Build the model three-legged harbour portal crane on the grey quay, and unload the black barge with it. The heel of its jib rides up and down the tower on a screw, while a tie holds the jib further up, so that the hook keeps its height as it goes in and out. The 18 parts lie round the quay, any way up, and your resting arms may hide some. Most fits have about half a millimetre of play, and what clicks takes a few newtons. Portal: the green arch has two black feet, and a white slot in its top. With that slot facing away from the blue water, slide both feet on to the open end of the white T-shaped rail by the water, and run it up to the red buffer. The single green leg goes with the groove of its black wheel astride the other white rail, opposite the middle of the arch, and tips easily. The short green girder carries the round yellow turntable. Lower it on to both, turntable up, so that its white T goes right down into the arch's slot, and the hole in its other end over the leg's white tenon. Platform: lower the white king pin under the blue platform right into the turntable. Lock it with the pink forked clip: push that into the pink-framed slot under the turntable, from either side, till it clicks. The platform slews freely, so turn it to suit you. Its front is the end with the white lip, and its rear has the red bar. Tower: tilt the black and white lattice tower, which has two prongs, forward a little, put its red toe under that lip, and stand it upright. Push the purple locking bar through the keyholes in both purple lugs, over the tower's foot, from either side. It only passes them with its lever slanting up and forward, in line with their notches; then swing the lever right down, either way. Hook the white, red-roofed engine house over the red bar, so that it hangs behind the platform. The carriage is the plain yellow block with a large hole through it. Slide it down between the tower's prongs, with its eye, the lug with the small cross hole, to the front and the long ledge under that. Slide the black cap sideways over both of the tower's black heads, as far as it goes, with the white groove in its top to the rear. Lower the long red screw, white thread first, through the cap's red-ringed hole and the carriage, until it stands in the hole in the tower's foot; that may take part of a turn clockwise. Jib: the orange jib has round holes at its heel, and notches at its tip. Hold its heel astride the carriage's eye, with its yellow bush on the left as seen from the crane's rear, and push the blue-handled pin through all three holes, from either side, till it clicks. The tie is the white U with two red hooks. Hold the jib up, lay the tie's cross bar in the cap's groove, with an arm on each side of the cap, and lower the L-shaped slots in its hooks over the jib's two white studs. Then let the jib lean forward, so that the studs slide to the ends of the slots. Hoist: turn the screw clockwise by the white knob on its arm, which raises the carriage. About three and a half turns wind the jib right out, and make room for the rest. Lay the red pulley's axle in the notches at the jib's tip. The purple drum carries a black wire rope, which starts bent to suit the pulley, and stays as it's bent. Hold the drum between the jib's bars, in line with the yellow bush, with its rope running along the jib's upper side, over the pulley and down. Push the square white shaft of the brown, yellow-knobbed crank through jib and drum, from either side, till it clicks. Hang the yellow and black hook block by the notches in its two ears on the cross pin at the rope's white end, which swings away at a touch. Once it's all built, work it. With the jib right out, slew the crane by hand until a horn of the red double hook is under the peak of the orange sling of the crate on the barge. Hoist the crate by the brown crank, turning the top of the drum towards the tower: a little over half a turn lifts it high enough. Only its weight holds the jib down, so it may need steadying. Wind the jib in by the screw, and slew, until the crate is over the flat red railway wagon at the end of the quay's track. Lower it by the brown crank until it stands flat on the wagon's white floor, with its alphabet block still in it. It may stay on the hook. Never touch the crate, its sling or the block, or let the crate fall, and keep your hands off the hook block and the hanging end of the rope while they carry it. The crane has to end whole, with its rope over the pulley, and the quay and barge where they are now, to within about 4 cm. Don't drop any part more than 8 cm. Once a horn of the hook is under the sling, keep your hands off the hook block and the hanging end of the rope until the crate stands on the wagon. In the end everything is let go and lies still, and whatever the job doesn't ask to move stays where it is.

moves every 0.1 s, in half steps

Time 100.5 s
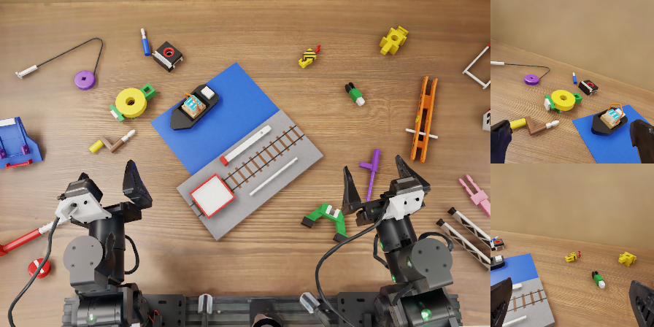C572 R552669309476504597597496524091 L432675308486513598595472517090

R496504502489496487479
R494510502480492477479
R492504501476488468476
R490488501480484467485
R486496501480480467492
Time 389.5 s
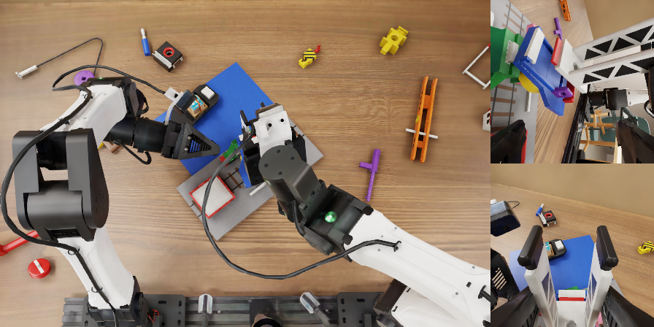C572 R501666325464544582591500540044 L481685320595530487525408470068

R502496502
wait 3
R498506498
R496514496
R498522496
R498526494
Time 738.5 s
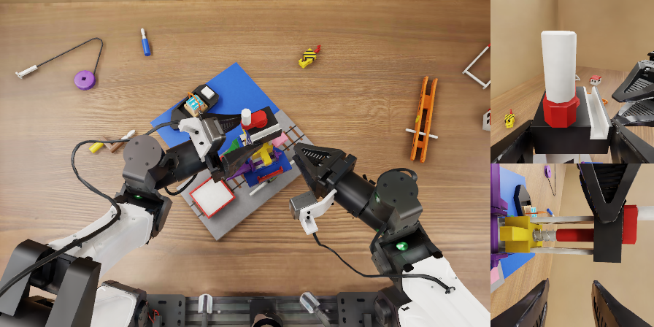C572 R519668313427519566490402517034 L499662322590501543543497410052

R502532498494504496500 L503522492496504504500
R502532498492504497500 L503522490496504504500
R502524498494504498500 L503520490496504504500
R502514498 L503522490496504504500
R502506500 L503522492496504504500
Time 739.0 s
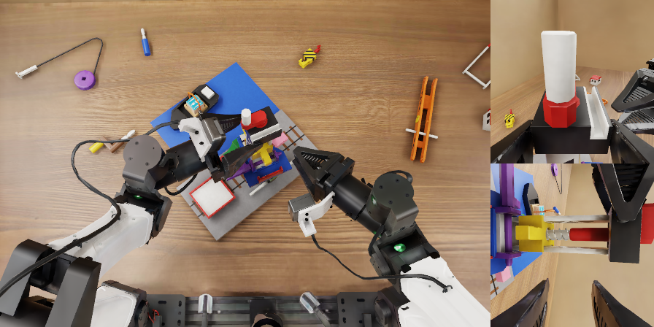C572 R519672313429522567489403520034 L499662322590501543543497410052

L503524492496504504500
L503522492496504504500
L503520490496504504500
L503520490
L503522492496502504500
L502518496
L502512500496500502500
L502514500496500502514
L502514500496500502510
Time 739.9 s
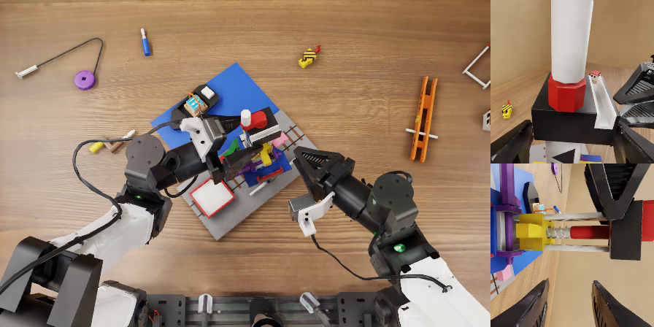C572 R519672313429522567489403520034 L499668322589507544545489411060

L502496498
L508448499524506496500
L510444495526508496500
L513444493526510496500
L510448495526508498500
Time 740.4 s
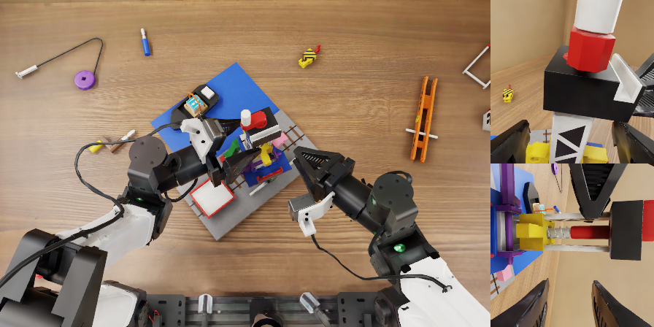C572 R519672313429522567489403520034 L498671323588509546547486413062

L510454495522508498500
L510460497518508497500
L508468499514506499500
L506470500510504497500
L502488500
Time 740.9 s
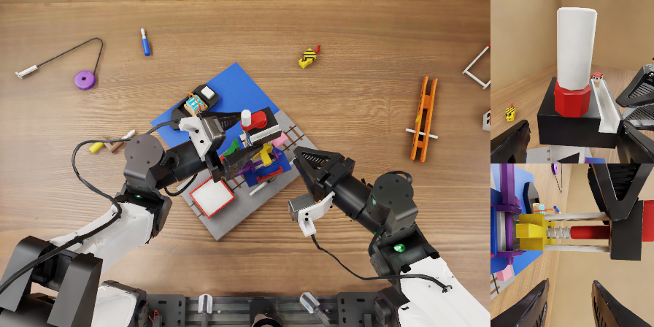C572 R519672313429522567489403520034 L499664323590503545545495411062

L500508498
L500512498
L500512500
L500512500
L500510500
L500510500
L500510500
L500510500
L500510500
L500508500
L500508498
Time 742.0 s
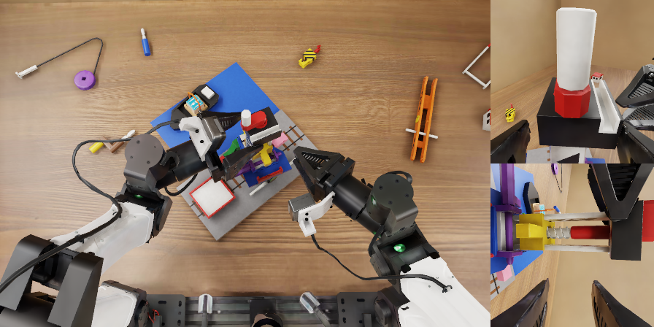C572 R519672313429522567489403520034 L499664323590503544544494411062

L500506498
L500506498
L500506498
L500506498
L498504500
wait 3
L498500500504500502500
L496498498506502502500
L494498496508502503500
L496498494510502505500
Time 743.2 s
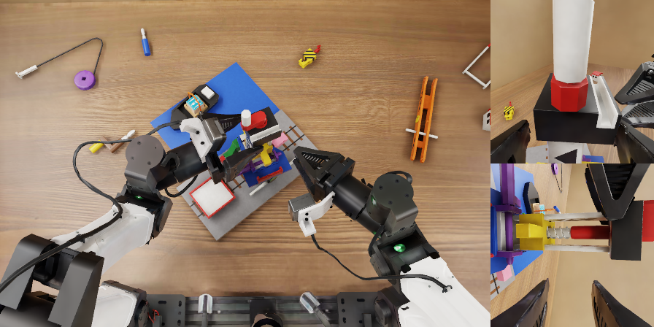C572 R519672313429522567489403520034 L499665322590503544544494410062

L498496494510502503500
L498492494510502503500
L498492496508502501500
L498490496508502501500
L498490496506502500500
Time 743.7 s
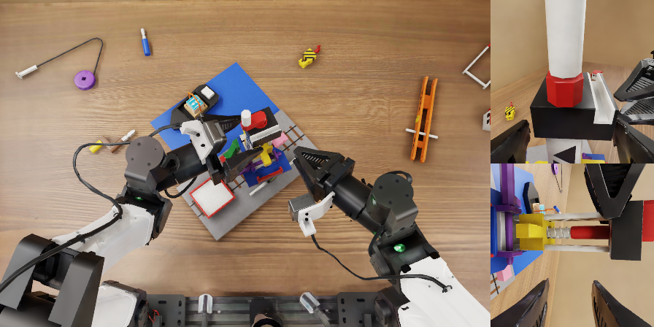C572 R519672313429522567489403520034 L499666322590503544544496410061

L498492496
L498492498
L498492498
L498494500
L498494500
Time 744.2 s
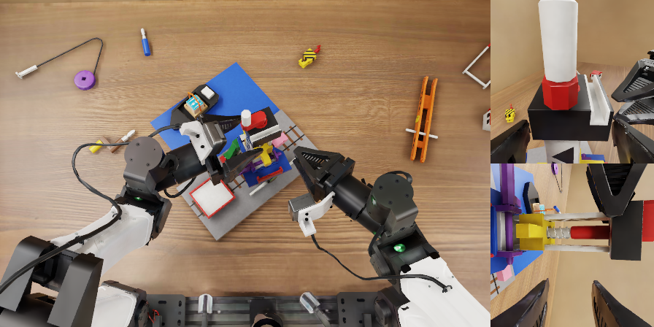C572 R519672313429522567489403520034 L499665321590503543543498410061

hold
hold
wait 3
L500498500
L500496500
L500494500
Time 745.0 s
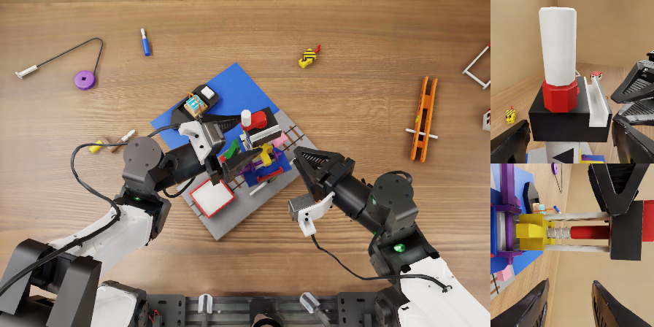C572 R519672313429522567489403520034 L499664321590503543543498410061

L502494502
L502494502500500500495
L502494504500500500495
L502494504502500500490
L502494504502500500490
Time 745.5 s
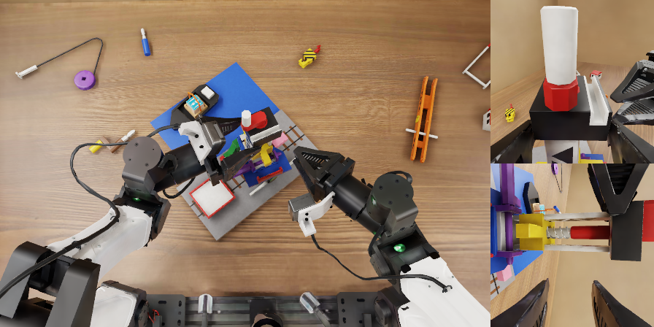C572 R519672313429522567489403520034 L498664321590503543543498410052

L502492504502500500490
L502492502502502500490
L504492502502502500495
L504492504502502500495
L502492502502500498495
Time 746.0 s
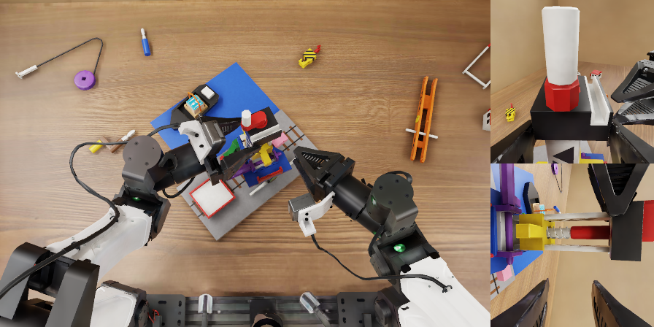C572 R519672313429522567489403520034 L498664321590504543543498410051

L502494502502500498505
L502494502
L502494502
L502494502
L502494502
L500496502
L500496504
L500496502
L500496502
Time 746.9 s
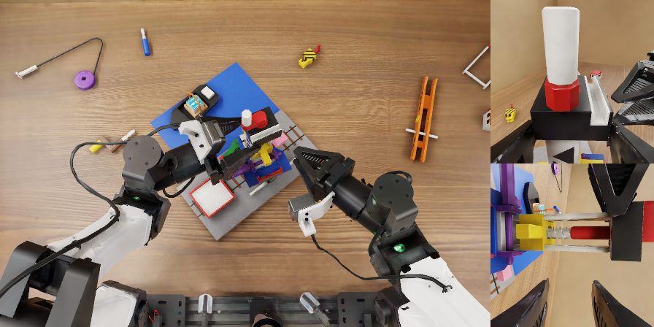C572 R519672313429522567489403520034 L499664321590503543543498410051

L500496502
L500496502
L500496502
R499496508486504505500 L500502502498500500500
R501490516473508512500 L500506502496500502500
R498476522465510518500 L500506502
R494456528464510524500 L502506502
R496454526462512525500 L502506502
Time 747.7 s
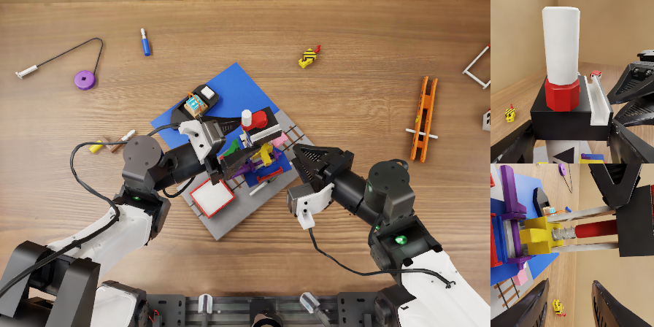C572 R518673315430532564495409541034 L499664321590503543543498410051

R498458524460514525500 L502506502
R501458520460516525500 L500506502
R503456518460516525500 L500506502
R505454516460518525500 L500504502
R505454516460518525500 L500506502
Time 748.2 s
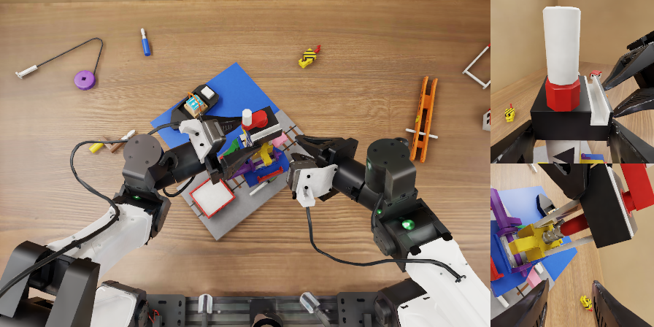C572 R519669317432543560510425565034 L499664321590504543543497410051

R503452512462520525500 L500506500
R503452510462520525500 L500506500
R500450506460518525500 L500506500
R498446506460518525500 L500506500
R487440507460514525500 L500506500
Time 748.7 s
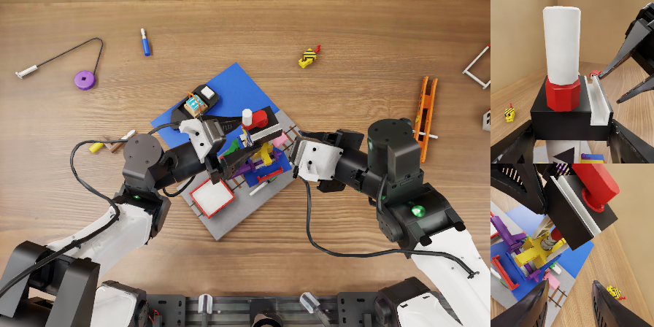C572 R519664318434552555526448581034 L499664321590504543543497410051

R478434504460510527500 L500504500
R466430506460504531500 L500504500
R454426503460500533500 L500504500
R448430500462496531500 L500504500
R450434496466492528500 L500504500
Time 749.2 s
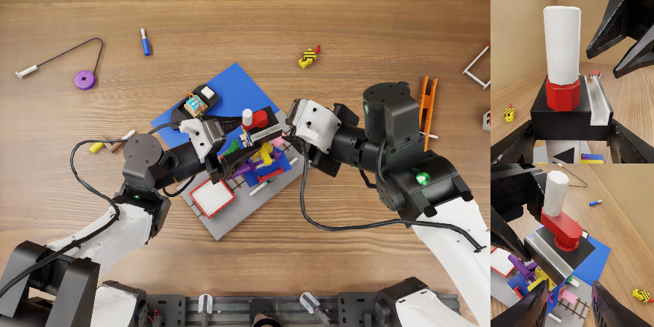C572 R514654320429555544536476590034 L499664321590504543543497410051

R452442493472490524500 L500504500
R465454491483492519500 L500504500
R469460490485492517500
R473464490483494513500
R474464492485492513500
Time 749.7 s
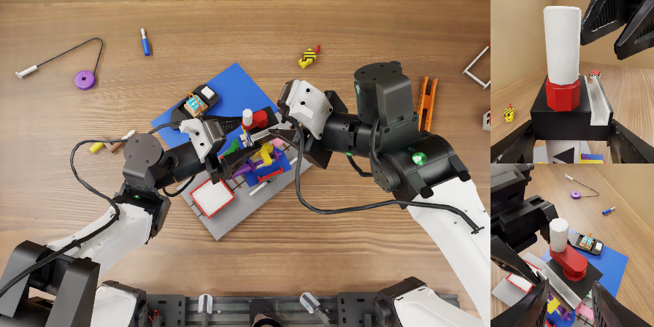C572 R509649320423554535536490593034 L499664321590504543543497410051

R476464494487494513500
R476464492489494511500
R476466492489494511500
R476466492489492511500
R480470493491494509500
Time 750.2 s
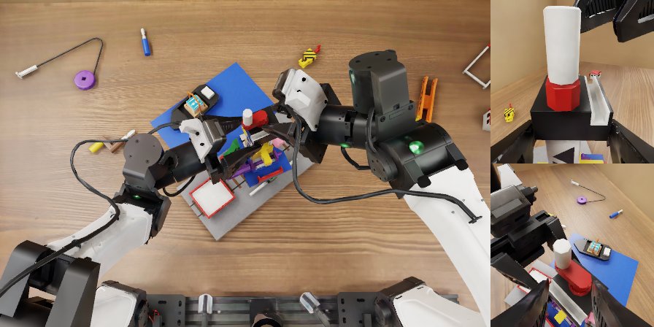C572 R506646321421553531535499594034 L499664321590504543543497410051

R484474493493494508500
R489478491496494506500
R490480493498494506500
R492480493500494504500
R492480493500496504500
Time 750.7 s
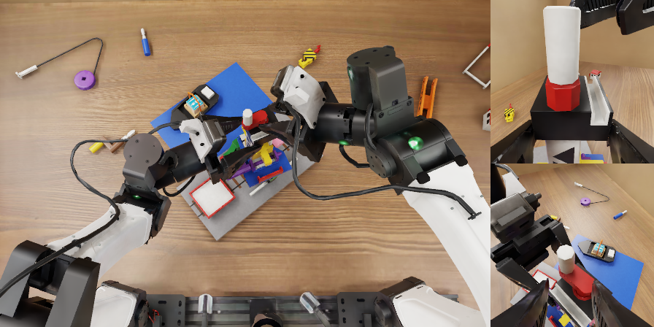C572 R505645320420552528534501594034 L499664321590504543543497410051

R494482496
R494490496
R498496496
R498500498
hold
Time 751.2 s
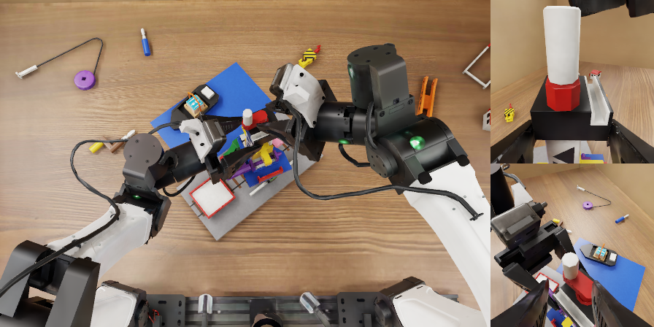C572 R504644320419551527533502594034 L499664321590504543543497410051

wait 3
R488508503
R477514506502500500500
R479514509
R485522513
R487528515500506498500
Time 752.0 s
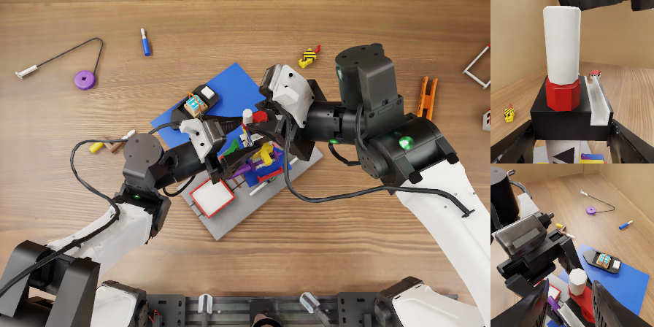C572 R499643320417549526530501595034 L499664321590504543543497410051

R487530515498506496500
R491536511496506496500
R493536512496506494500
R493534512498506496500
R491534511498506496500
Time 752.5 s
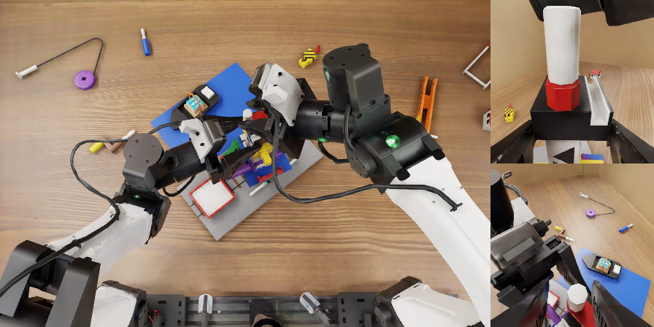C572 R496644321417548527531500595034 L499664321590504543543497410051

R491536511496506494500
R497534510496506494500
R501528510496506494500
R505522508498506496500
R505522508500506496500
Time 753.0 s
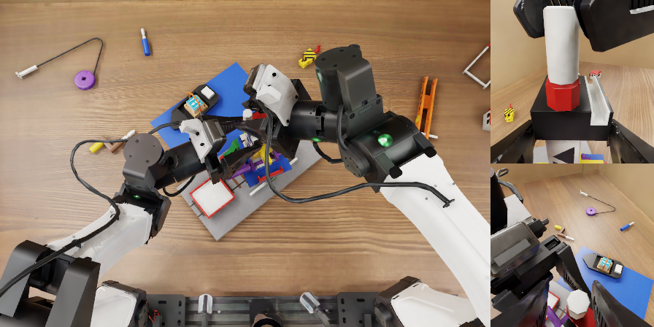C572 R495646322417549527531501595034 L499664321590504543543497410051

R505522508500504496500
R506522506
R506520504
R504514504
R502506504
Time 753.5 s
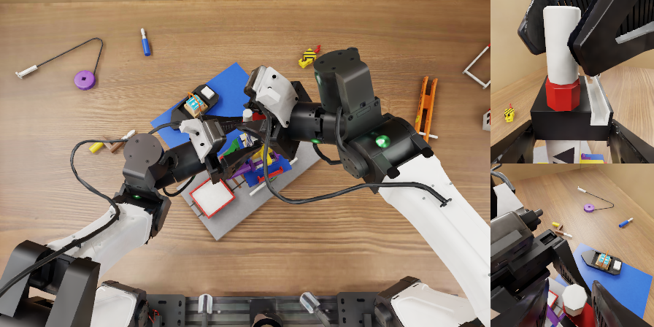C572 R495648322418551528533501594034 L499664321590504543543497410051

R502502502
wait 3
R502498504
R504496506500502502500
R504496504500500502495
R502496502500500502495
R502496502500500502495
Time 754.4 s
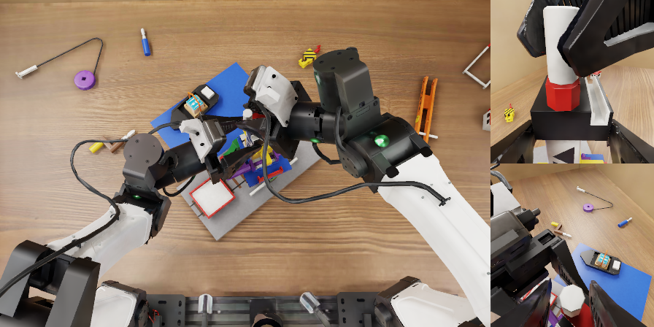C572 R495649323418551528533501594029 L499664321590504543543497410051

R502498502500500502495
R504498502500500502495
R504498500498500502495
R502498500498500502495
R502498500498500502495
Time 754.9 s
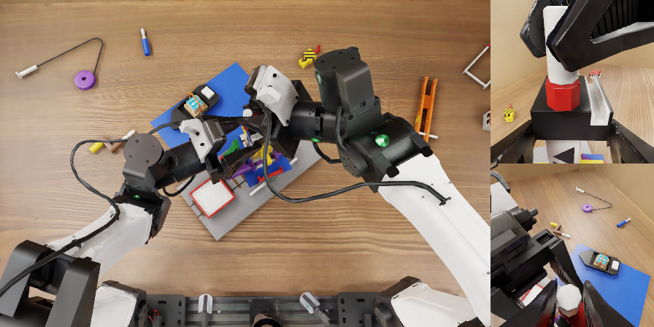C572 R495648323418550529533500594020 L499664321590504543543497410051

R500498498500498502495
R500498498500500500495
R500498498500500500495
R500498500500500500495
R500498500500500500495
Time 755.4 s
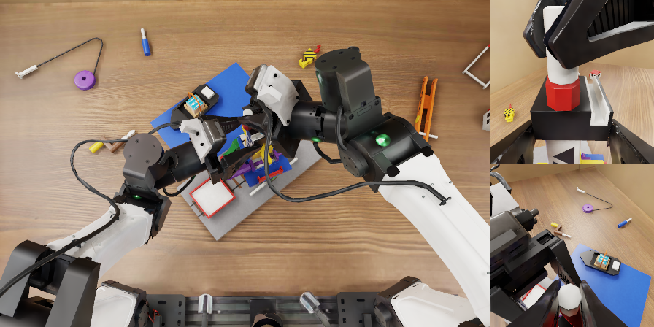C572 R496648323418550528533501594016 L499664321590504543543497410051

R500498500500500500495
R500498500500500500508
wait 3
R500500504
R499502508
R497502516
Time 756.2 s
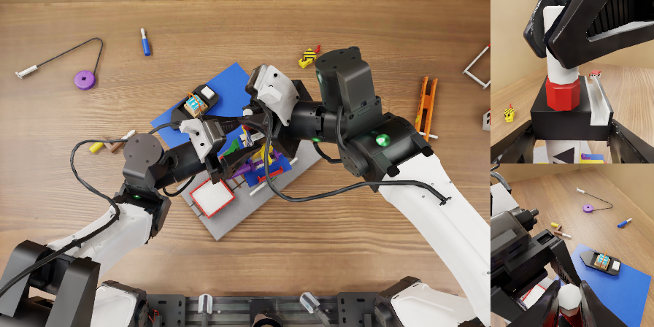C572 R496648323418550528533501594016 L499664321590504543543497410051

R494500522
R496500530
R499500536
R505500536
R511500537
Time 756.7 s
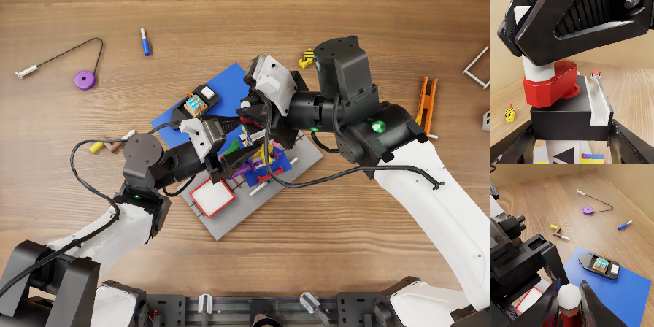C572 R495648327417549526531502595016 L499664322590504543543497410051

R518500535
R522500534
R524500530502506496500
R526500528502508496500
R528500526502508496500
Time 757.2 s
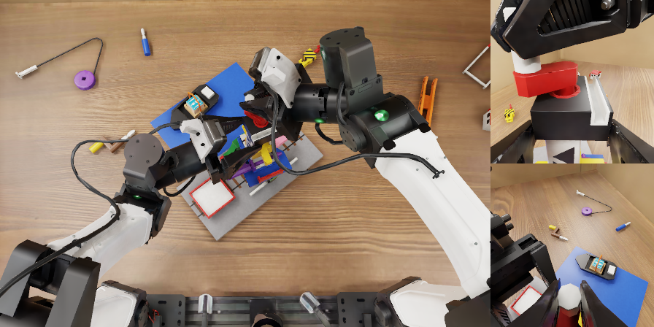C572 R496648330416549525530502595016 L499664321590504543543498410051

R528500524502508496500
R527502518502506496500
R523502514
R515502509
R510500507
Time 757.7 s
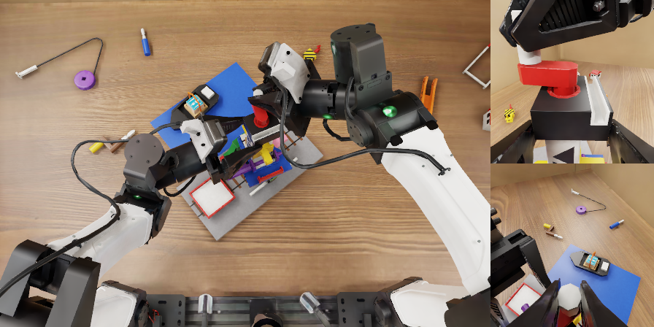C572 R500648332417549527532502595016 L499664321590504543543498410051

R510500505
R510500507
R508500505
R504500504
R502500504
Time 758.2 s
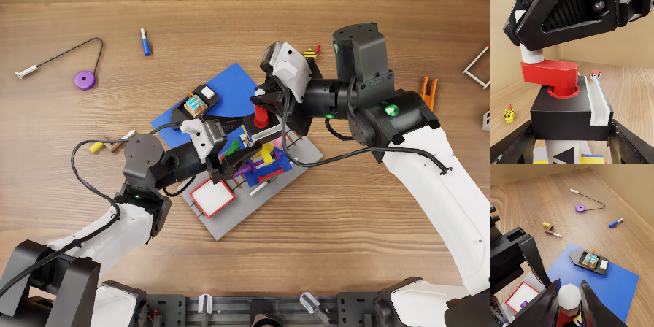C572 R500648332417549527532501595016 L499664321590504543543498410051

R502500504
hold
R506500502
R510500501
R518502499
R524500498
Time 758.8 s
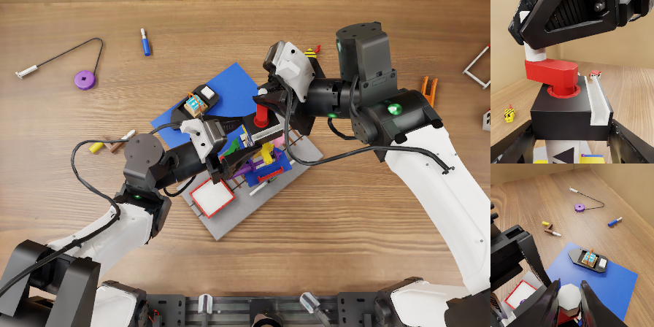C572 R502649332418550527532501595016 L499664321590504543543498410051

R529502490
R529502486
R528502478
R526502472
R518502465
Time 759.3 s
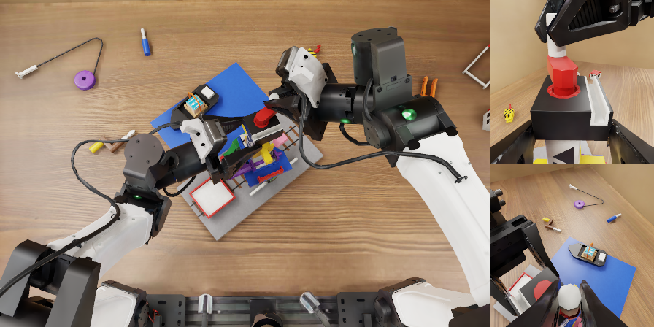C572 R506649330418550528533501594016 L499664321590504543543497410051

R511502461
R503502458
R497502456
R487502457
R481502459
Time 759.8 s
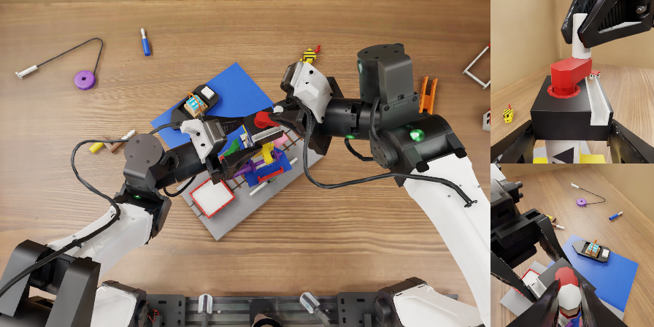C572 R508649324419550529534500594016 L499664321591504542542498409051

R472502464
R466502466
R458502469498494502500
R452502469498492504500
R446502474498488506500
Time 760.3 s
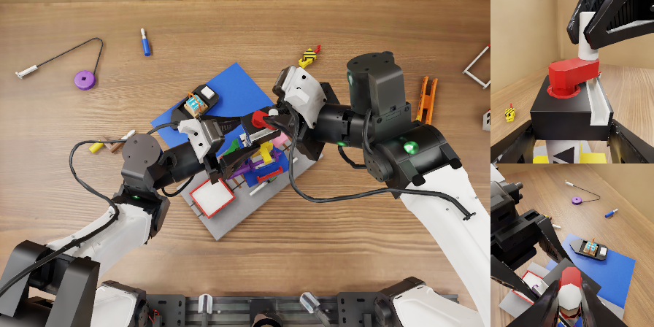C572 R506648323422552534539498592016 L498664322590504543543497410051

R439502478496486506500
R435502481496484506500 L506498498
R433504489496482506500 L508498497
R436504496495482508500 L510500495
R440506500495482508500 L513502491506504502500
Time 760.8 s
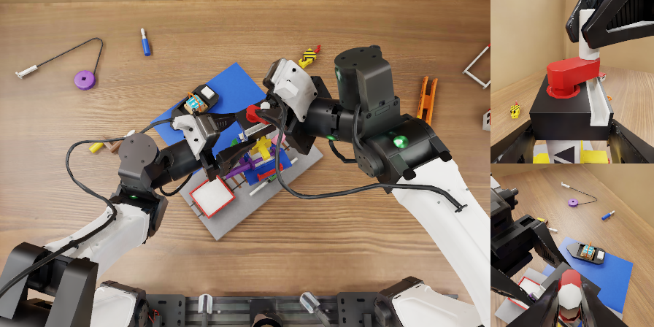C572 R502647326423552536541498591016 L496664323588503547547493412051

R446508504495482508500 L517502487508508505500
R449510510496482506500 L517504485508508505500
R457510513498482506500 L521504483510510505500
R471506512500484506500 L515502487510508505500
R482482505505488508508 L508500497
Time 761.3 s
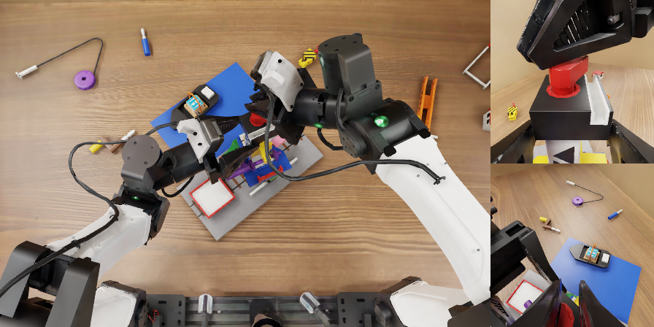C572 R498651330421553530537501593014 L498664322590504544544497410051

R488480503505490508500 L506500496
R500500500500500500500 L504500498
R500500500500500500508
hold
R496496498
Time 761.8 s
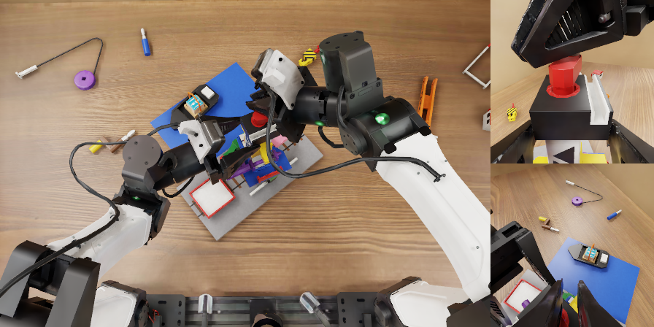C572 R499651331421554530537501593012 L498665322590504544544498410051

R496496498
R496496498502498502522
R496496498502498502522
R494496498500498502511
R494496498
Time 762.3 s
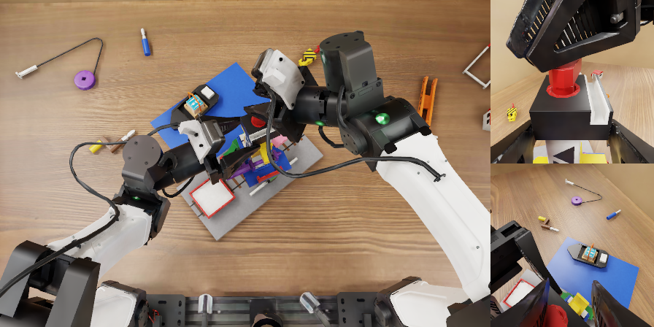C572 R499651331421554531537501593033 L498665321590504544544498410051

R494496498
R494496498
R494496498
R494496498
R496496498
R496496498
R496496498
R496496498
R496498500
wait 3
R502492498
R504482496502498502500
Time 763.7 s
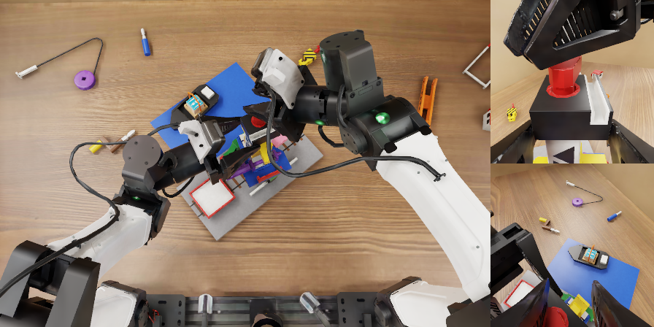C572 R498650331421553530536501593033 L498665321590504544544498410051

R515482493
R523486486502496502500
R523492488
R525488486
R527490482504496500500
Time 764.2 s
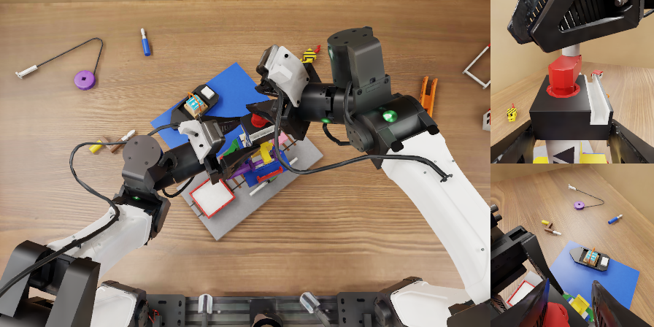C572 R500648330419551529535502594033 L498665321590504544544498410051

R531492482
R523496484
R521496483502496500500
R523500482
R527498482
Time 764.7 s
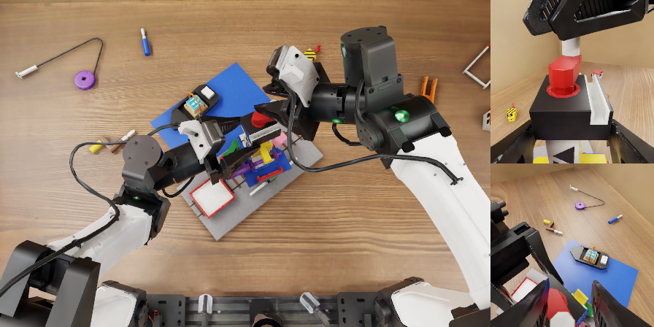C572 R503647329418551528534502594033 L498665321590504544544498410051

R525498480504496500500
R519500483
R515506483
R511510485
R513512487
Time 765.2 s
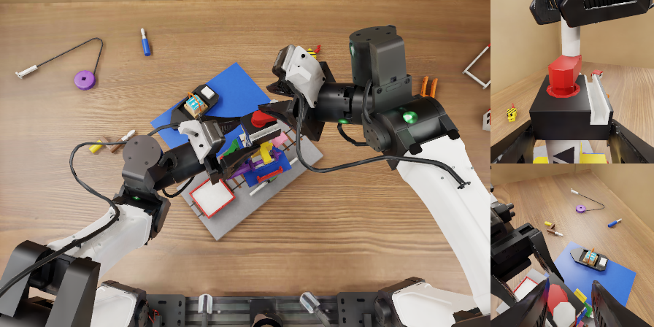C572 R504645329417549528532500595033 L498665321590504544544498410051

R513512487
R513512487
R509508491
R506504494
R504504496
